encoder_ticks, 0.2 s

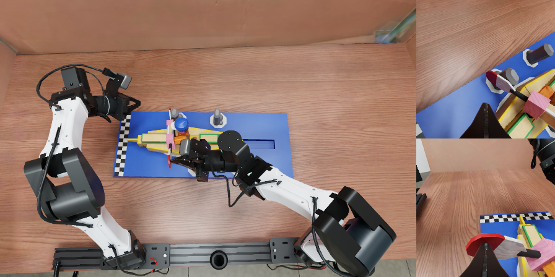R joints 43 91 42 29 -39 -12, 241 115 193, 12 95 -27, 99 -13 0, 0. L joints 16 114 88 -47 47 37, 444 240 155, 38 -66 -65, -58 -72 39, 0. Camera 32 32 909, 36 -1 -93, -4 -100 0
2532,3088,2527,2379,1605,1906,0,2228,3344,3044,1514,2587,2468,0

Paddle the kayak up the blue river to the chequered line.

2579,3122,2538,2412,1725,1957,0,2228,3344,3044,1514,2587,2468,0
